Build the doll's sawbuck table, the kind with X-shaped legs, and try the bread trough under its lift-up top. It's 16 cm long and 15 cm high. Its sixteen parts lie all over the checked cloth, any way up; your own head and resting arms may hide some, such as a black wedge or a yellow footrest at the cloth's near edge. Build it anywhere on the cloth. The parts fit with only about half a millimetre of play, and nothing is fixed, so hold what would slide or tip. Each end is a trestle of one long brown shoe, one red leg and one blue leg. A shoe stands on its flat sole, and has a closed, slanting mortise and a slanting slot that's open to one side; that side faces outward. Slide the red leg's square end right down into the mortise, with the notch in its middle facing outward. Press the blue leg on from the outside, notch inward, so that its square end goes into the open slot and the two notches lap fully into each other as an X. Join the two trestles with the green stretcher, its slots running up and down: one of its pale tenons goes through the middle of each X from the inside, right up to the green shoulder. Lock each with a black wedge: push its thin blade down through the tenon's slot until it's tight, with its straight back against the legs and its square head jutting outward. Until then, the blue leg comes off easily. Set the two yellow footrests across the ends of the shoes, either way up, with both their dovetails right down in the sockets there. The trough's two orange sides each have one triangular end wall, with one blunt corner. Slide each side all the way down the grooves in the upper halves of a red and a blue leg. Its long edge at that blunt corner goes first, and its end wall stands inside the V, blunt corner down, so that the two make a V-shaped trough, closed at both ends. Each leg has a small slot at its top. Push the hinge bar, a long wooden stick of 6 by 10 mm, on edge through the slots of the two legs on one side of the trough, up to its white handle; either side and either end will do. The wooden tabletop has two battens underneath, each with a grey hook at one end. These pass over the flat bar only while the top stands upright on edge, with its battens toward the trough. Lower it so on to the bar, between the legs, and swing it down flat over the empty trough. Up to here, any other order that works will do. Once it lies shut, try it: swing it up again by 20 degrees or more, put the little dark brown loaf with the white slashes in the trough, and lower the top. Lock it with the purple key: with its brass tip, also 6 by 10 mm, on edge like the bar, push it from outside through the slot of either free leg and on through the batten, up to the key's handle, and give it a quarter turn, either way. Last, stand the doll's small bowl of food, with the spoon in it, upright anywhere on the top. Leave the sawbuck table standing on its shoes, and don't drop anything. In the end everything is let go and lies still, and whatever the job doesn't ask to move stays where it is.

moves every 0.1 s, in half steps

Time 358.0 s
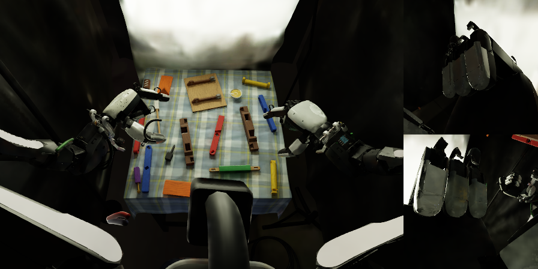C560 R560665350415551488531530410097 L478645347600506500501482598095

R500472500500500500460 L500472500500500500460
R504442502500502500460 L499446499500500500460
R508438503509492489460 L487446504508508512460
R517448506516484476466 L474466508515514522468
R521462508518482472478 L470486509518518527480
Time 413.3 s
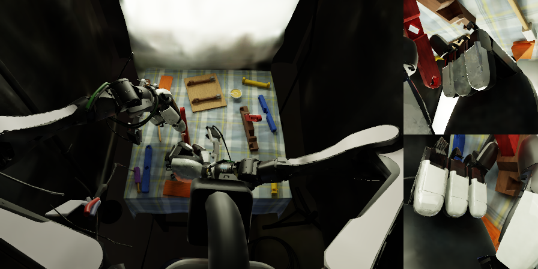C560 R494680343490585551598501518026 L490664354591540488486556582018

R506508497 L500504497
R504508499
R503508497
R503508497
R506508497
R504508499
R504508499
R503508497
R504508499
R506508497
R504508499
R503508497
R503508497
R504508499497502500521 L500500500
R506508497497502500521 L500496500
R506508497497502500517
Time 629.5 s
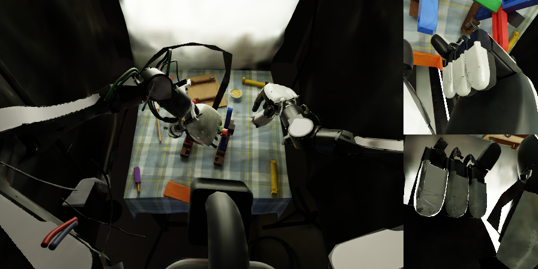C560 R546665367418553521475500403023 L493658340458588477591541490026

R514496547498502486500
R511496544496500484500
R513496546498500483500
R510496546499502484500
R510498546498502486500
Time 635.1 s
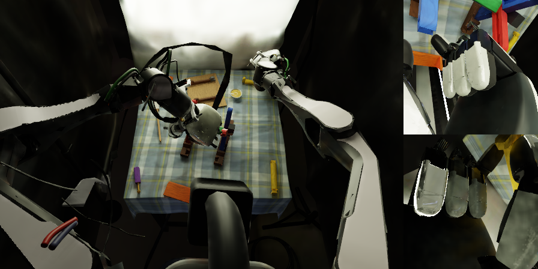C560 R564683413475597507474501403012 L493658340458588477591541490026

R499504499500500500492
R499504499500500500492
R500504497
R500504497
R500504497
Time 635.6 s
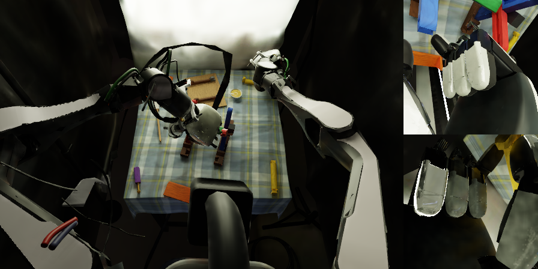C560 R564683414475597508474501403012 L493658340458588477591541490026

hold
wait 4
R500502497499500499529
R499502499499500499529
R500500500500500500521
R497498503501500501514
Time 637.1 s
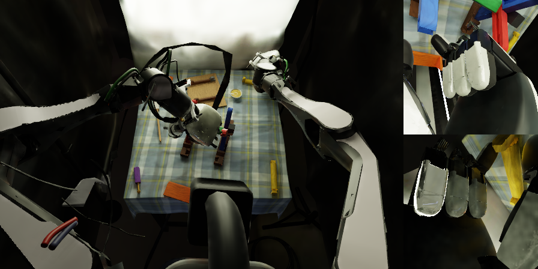C560 R564684413476597507475501403031 L493658340458588477591541490026

R496496501
R496496501
R499496501
R499496501
R500496503
R500496503
R499496501
R499496501
R497496503
R500496503
R499496501
R497496503
R496494504
R493490504500504503500
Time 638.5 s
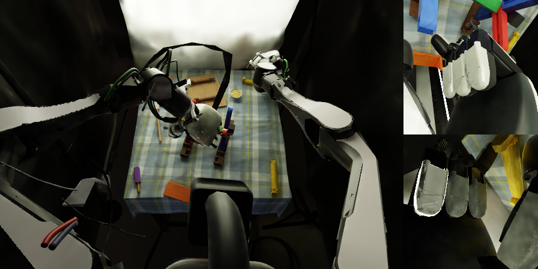C560 R564684413476597507474501403031 L493658340458588477591541490026

R493490504
R496492504
R496494504
R497494503
R497496503
R497496503
R497494503
R496494504
R497494503
R496494504
R497494503
R497494503
R497494503
R499498501501500499467
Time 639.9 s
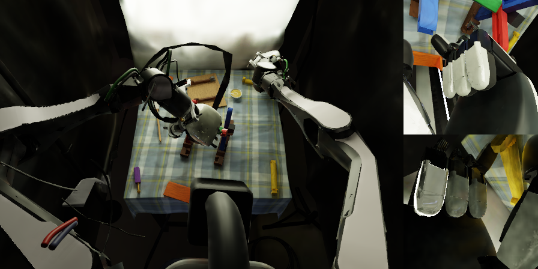C560 R564684413476597507473500404027 L493658340458588477591541490026

R499504501500500500467
R499504501500500500481
R497500503501500501489
R499500501500500500489
R497500500500500500489
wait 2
R496474496500500503490 L511478509
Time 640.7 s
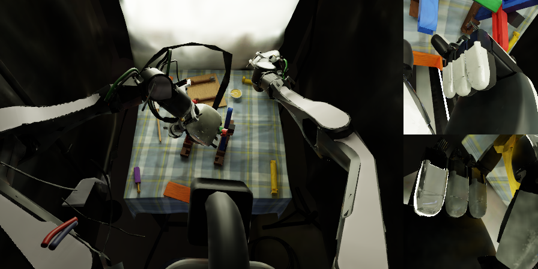C560 R564684413476597507472500404014 L493657340458588477591541490026

R493448493498500504490 L522456518500500497500
R485432473490502518490 L537438528502498482500
R484422457482504528490 L547432533498496469500
R489428450481508532490 L543436531497496462500
R494434453481510532490 L539444530496494460500
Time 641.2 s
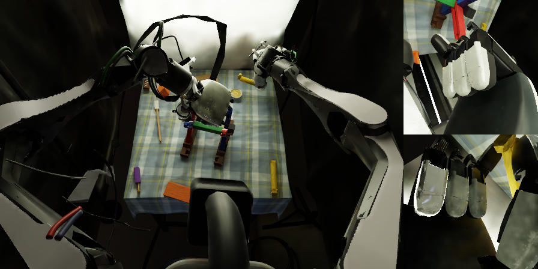C560 R557672403458591494473481406014 L503643346478595477597520490026

R494442456478508532490 L535452525494494459500
R491446459478508532490 L530454526496494460500
R493448463478510532490 L527456526493492460500
R494452464478510532490 L529458525493492460500
R494454464478512532490 L529460525493492460500
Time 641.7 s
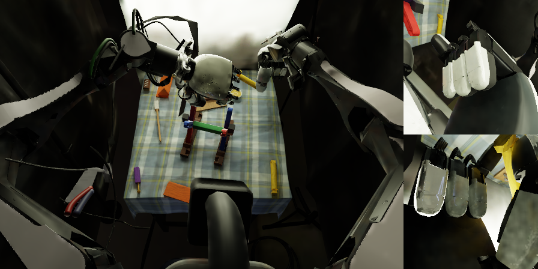C560 R552661391435573478477454414014 L512631352513596474599485492026

R495456466478510532490 L529460525494494462500
R497458465478510532490 L533458524494494462500
R495460466478510532490 L536456524493496460500
R495462466476508530490 L542454524493496460500
R495462466476510530490 L546452526493496460500
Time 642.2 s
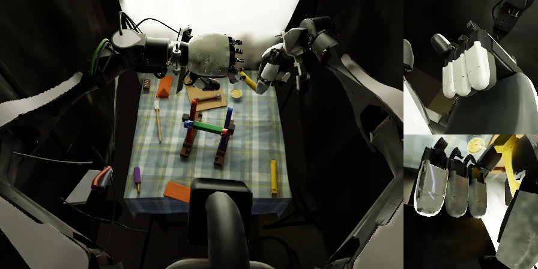C560 R548652381417546470488431428014 L521619359546585473588452496026

R499476482487508518490 L531470512494500476500
R501478480487506518490 L528482509495500486500
R493474469481506526490 L534484512498500486500
R491468462476508530490 L528488507498500489500
R494466462476508530490 L514498500
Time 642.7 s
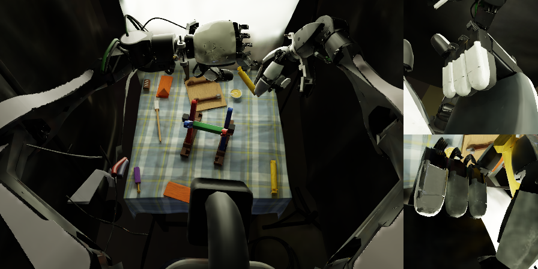C560 R544645373408521468502419441014 L527614361557577472580440498026

R494466459476508530490
R491468456475506529490
R492468453475506529490
R489466453475506532490
R489464450475506532490
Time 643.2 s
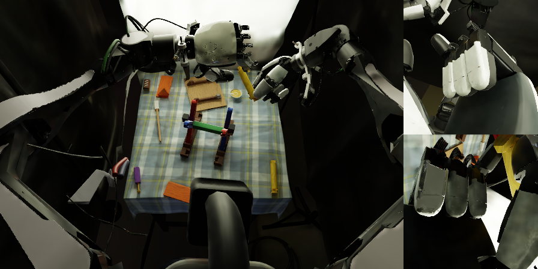C560 R540636362405488472524412459014 L527615361557577471580440498026

R492466450476506528490
R498480466485504517490
R500482470490504512490
R495480472490504512490
R494478473490504512490
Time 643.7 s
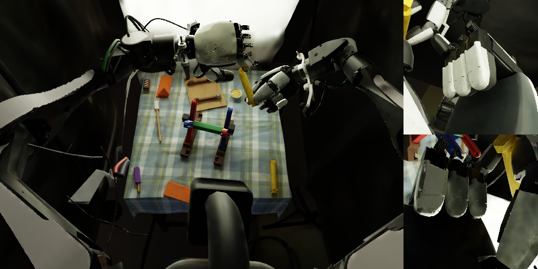C560 R538631354407470478536412470014 L527615361557577471580440498026

R495484477491502511490
R498486483494502508490
R498490486496502507490
R498488489497502506490
R498490489497502506490
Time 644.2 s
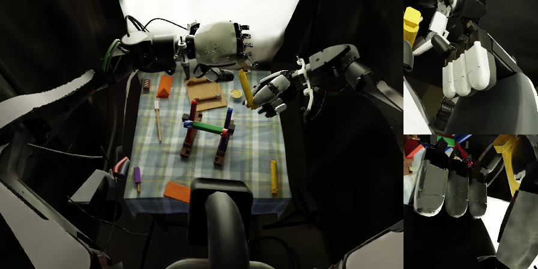C560 R536628350409464480541412474014 L527615361557577471580440498026

R496488490497502506490
R496490490497502506490
R499492493
R500496497
hold
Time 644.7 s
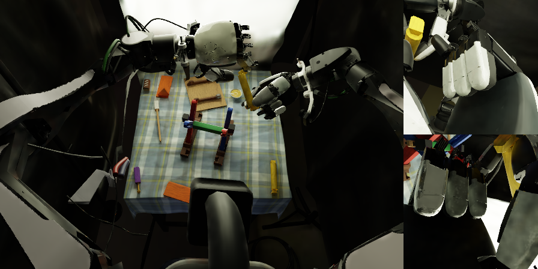C560 R536627348410460482543413475014 L527615361557577471580440498026

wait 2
L504508493499502499500
L510514488499502496500
L512516483499504496500
L512512483499504496500
L510510485
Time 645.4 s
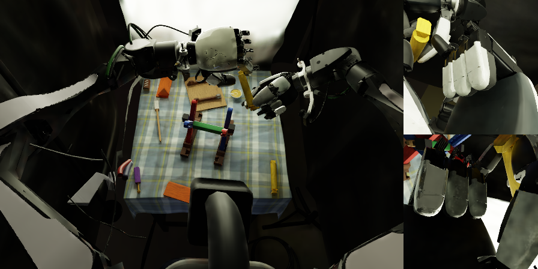C560 R536626348410460482543413475014 L529618360559576471578438497026

L507506488
L507506490497502497500
L507508490499504496500
L509512489
L506508492
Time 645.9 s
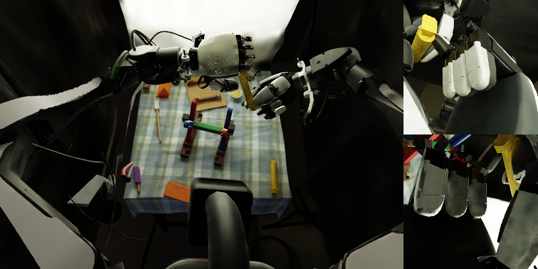C560 R536626348410460482543413475014 L530620358560574470577437496026

L503502494
hold
hold
hold
L501500499500500497472
L501500499500500497472
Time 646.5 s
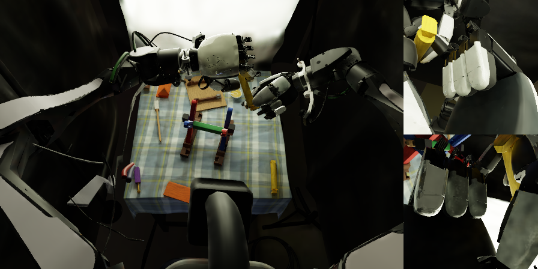C560 R536626348410460482543413475014 L531620358560574470577436496017

L500500497500500500485
L499500499499500501487
L500500497500500500487
L500500497500502500487
hold
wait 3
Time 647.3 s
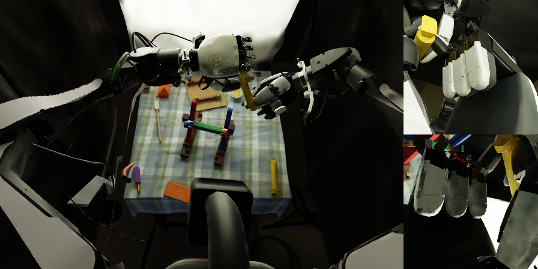C560 R536626348410460482543413475014 L531620358561574470577436497016

R501500501500500500525
R501500501500500500525
R500500500500500500518
R501502499500500500512
R501502499500500500508
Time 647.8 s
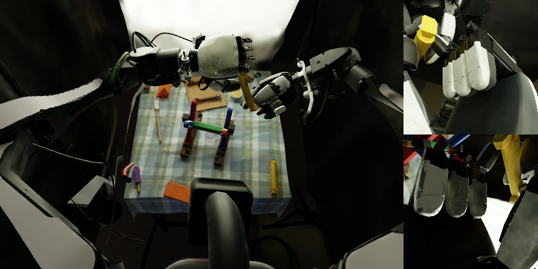C560 R535626348410460482544414475028 L531620357560574469576436496016

R501502499500500500506
R503502500500500497505
R503502500500500497505
hold
hold
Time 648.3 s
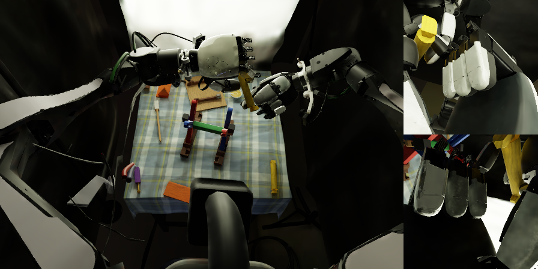C560 R536626348410460483543413475030 L531620357560574469576436496016

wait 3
R517508503
R534516507501498501500
R542520510
R542524510
R525516506 L496484507503496497490
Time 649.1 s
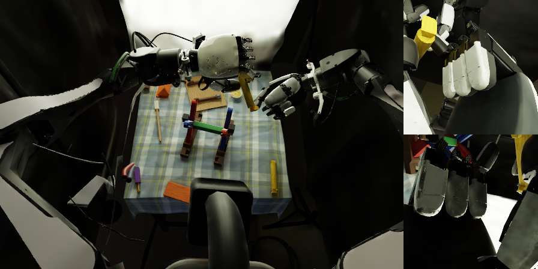C560 R543629350410460482544414474030 L531620358560574469577436496016

R508506503 L491468514503492494490
L485490525494482497490
L476522536483472502490
L473542536476468506490
L475542535476468506490
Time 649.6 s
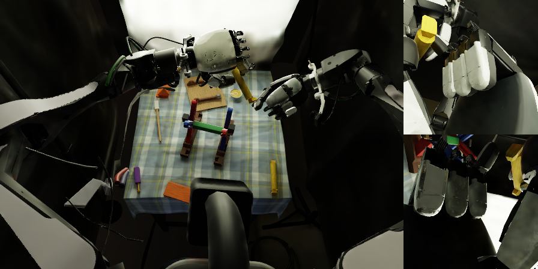C560 R544630350410460482543414475030 L527622364565571474576437517016

L479536530476468503490
L479536528474468505490
L484536524473470506490
L484536524473470506490
L487534524473472506490
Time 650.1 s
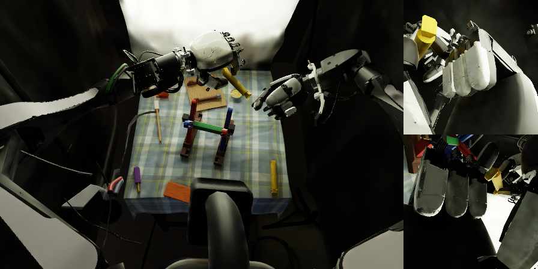C560 R544630350410460482543414475030 L523630371569569476569447549016

L487532524473472506490
L482532528473472509490
L484534526470472509490
L486534526471474510490
L488532525470474509490
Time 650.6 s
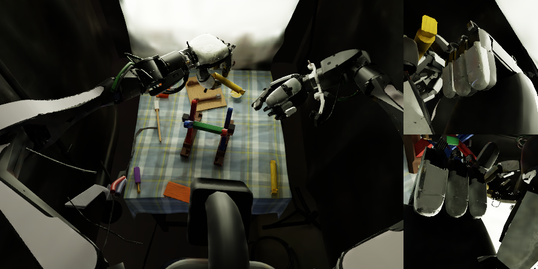C560 R544630350410460482543414475030 L519639377569569476559467574016

L487534524470476509490
L488534522470476509490
L488536522470478512490
L488536522470480512490
L491534517464478509490
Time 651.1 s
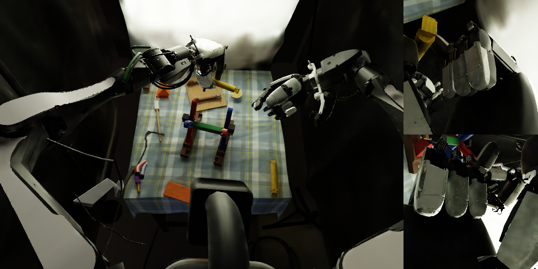C560 R544630350410460482543414475030 L516648383567568471544494589016

L490536518466478510490
L490538515466480510490
L491540514466482510490
L491544508466482510490
L491546505466482510490
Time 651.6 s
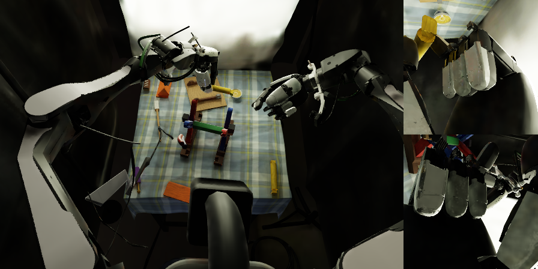C560 R544630350410460482543414475030 L512658386567564463528524593016

L490552495466484510490
L492556486463484510490
L497552473474494510490
L501542466487502507490
L501532466493506504490
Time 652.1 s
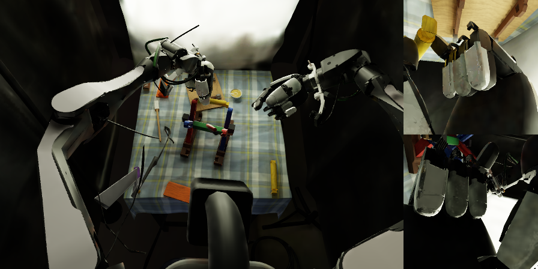C560 R544630350410460482543414475030 L510670381564561454520545587016

L502526470494506503490
L499520479494504503490
L500512486
L499510487499502501490
L499510487499504501490
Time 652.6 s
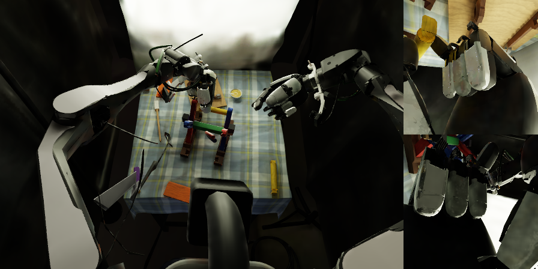C560 R544630350410460482543414475030 L511674376562561450522548585016

L498512489
L496512490497500503490
L498512489
L497510491499502501490
L497506494
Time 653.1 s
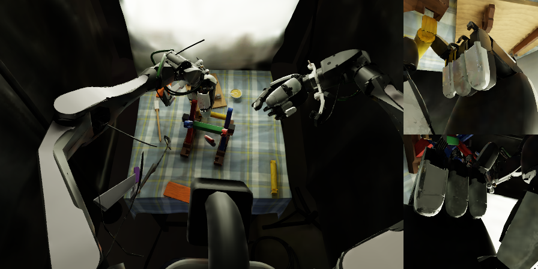C560 R544630350410460482543414475030 L511676374560561448522550584016

hold
hold
hold
L499498501503500497490
L499498501506500492490
L499500499507500490490
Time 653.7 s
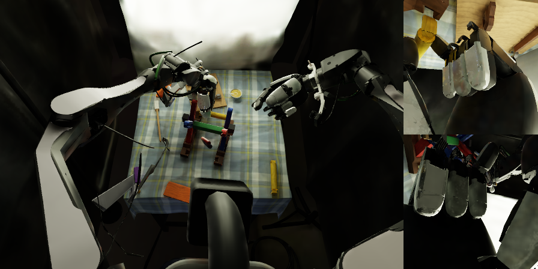C560 R544630350410460482543414475030 L511676374561560449524548585016

L496502498507500490490
L494500500504500496490
L496500501
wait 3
L500504503
L500510503501498499490
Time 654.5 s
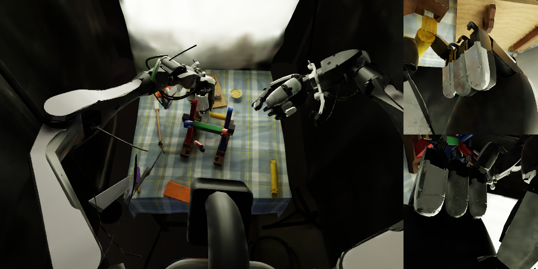C560 R544630350410460482543414475030 L511677374564559451526544586016

L500514503
L497516500
L500508500
hold
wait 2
L501506501
